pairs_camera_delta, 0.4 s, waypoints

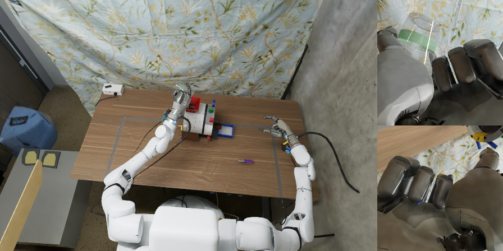R 425 -2 1301, -80 -3 60, -40 77 -49, 68, tips -46 -135 236, -42 -217 236, -9 -152 134, 12 -153 130, 32 -157 124. L -47 -205 1306, -32 -72 62, 55 -67 -50, 71, tips -62 130 229, -63 216 229, -23 155 127, -2 156 126, 18 164 119. Camera 1329, 1 -54 -84

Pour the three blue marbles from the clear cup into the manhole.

R: position x=+0 y=+0 z=+0 rotation rx=+0.0 ry=+0.0 rz=+0.1 grip=+3 thumb thumb_x=+0 thumb_y=+0 thumb_z=+0 index index_x=+0 index_y=+1 index_z=+0 middle middle_x=+0 middle_y=+0 middle_z=+0 | L: position x=+0 y=+0 z=+0 rotation rx=+0.0 ry=+0.1 rz=-0.1 grip=-1 thumb thumb_x=+0 thumb_y=+0 thumb_z=+0 index index_x=+0 index_y=+0 index_z=+0 middle middle_x=+0 middle_y=+0 middle_z=+0
